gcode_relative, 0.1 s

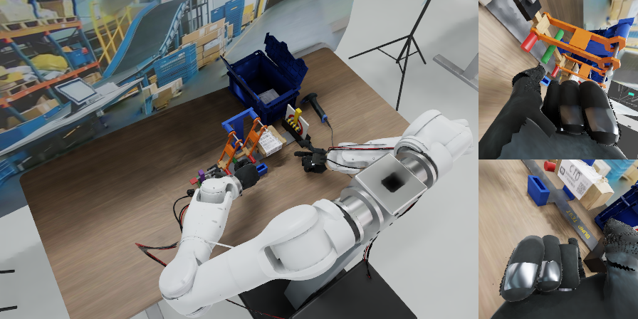R 357 -164 75, 97 24 1, 1 -7 100, 49, tips -27 -111 194, -21 -178 194, -19 -128 102, 4 -122 105, 16 -120 95. L 384 83 120, 57 -19 -80, -4 -98 20, 22, tips -16 117 193, -18 154 195, -21 118 118, -1 114 120, 10 115 110. Camera -109 453 1187, 43 -31 -85, -58 -81 0

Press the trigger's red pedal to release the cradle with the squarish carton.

T1 G91 G1 X0.0 Y0.0 Z0.0 A0.0 B0.0 C0.0 S51.4
T2 G91 G1 X0.0 Y0.0 Z0.0 A0.0 B0.0 C0.0 S24.7
